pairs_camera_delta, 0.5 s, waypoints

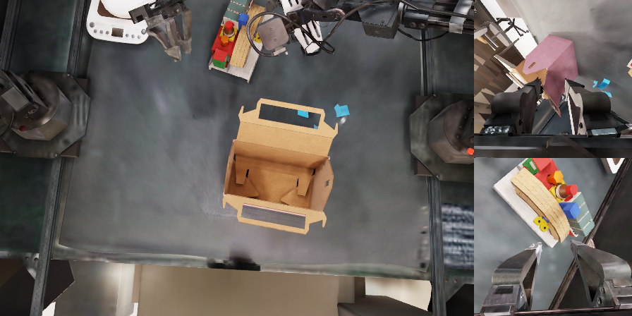R 76 -292 865, -47 -14 87, -44 -82 -37, 37. L -105 -204 780, 38 84 38, 39 -52 76, 31. Camera 928, 1 -20 -98

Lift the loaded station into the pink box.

R: position x=-43 y=-13 z=-16 rotation rx=-6.6 ry=+21.9 rz=-27.4 grip=-5 | L: position x=-37 y=+34 z=-23 rotation rx=-22.5 ry=-11.9 rz=-19.3 grip=+1
